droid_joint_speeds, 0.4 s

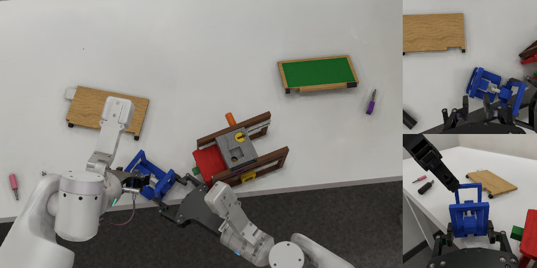R joints 26 7 -61 -50 31 -19 7, 512 111 34, 66 73 -17, 74 -67 -2, 51. L joints -36 35 42 -85 -73 61 26, 536 185 86, 46 -17 -87, -30 -95 3, 23. Camera 193 89 1060, 38 -5 -92, -12 -99 0

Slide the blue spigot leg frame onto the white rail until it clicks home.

[0.00, 0.00, 0.00, 0.00, 0.00, 0.00, 0.00, 0.86, -0.51, 0.33, 0.82, 0.23, 0.59, -0.42, -1.31, 0.69]
